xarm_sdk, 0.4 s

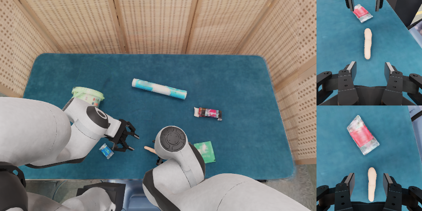R 245 -27 85, 2 3 -100, -96 27 -1, 45. L 272 112 70, -20 -62 -76, -95 30 1, 45. Camera 154 1 856, 37 2 -93, 8 -100 2
right.set_servo_cartesian([244.6, -26.9, 85.1, -179.6, 2.1, -105.5])
right.set_gripper_position(445)
left.set_servo_cartesian([272.4, 111.8, 69.9, 179.4, -40.7, -107.1])
left.set_gripper_position(446)

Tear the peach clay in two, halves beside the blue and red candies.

right.set_servo_cartesian([242.2, -8.9, 66.6, -179.7, 4.2, -107.6])
left.set_servo_cartesian([271.1, 85.3, 57.5, 179.8, -40.9, -107.2])
left.set_gripper_position(447)
